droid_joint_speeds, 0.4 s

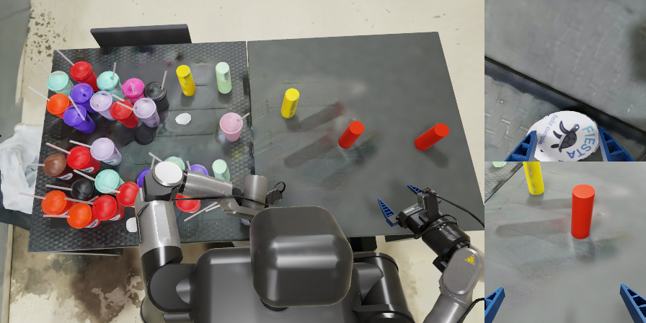R joints 34 -27 -55 -124 83 -73 39, 245 -412 228, 76 31 -57, 38 -93 -1, 101. L joints -76 29 -94 -107 -116 -70 -131, 229 33 21, 0 1 -100, -86 -52 0, 49. Camera 54 51 1243, 30 0 -95, -4 -100 -1

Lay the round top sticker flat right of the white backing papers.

[0.00, 0.00, 0.00, 0.00, 0.00, 0.00, 0.00, 0.00, -0.03, 0.02, 0.02, -0.05, 0.03, -0.03, -0.01, 0.60]
